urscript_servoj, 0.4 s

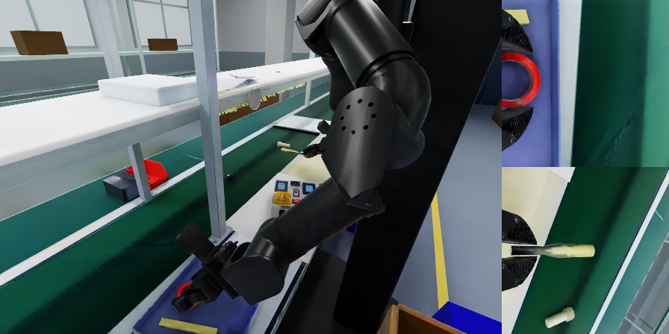R joints 51 -34 13 -105 -5 -4 -31, 207 -329 86, 82 -14 -55, 12 -91 41, 13. L joints 43 40 6 -79 44 -4 -8, 202 526 22, 67 6 -74, 9 -100 0, 63. Camera -151 784 595, 47 -76 -46, -85 -53 0
servoj([0.8833, -0.5956, 0.2227, -1.8338, -0.0893, -0.0682, -0.5377]) # right
rq_move(223) # right
servoj([0.7477, 0.7001, 0.0978, -1.3844, 0.7617, -0.0636, -0.1333]) # left
rq_move(102) # left

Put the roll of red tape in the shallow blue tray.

servoj([0.9649, -0.4871, 0.0843, -1.7619, -0.5433, -0.2450, -0.3575]) # right
rq_move(255) # right
servoj([0.7465, 0.6986, 0.0978, -1.3844, 0.7601, -0.0657, -0.1343]) # left
rq_move(201) # left
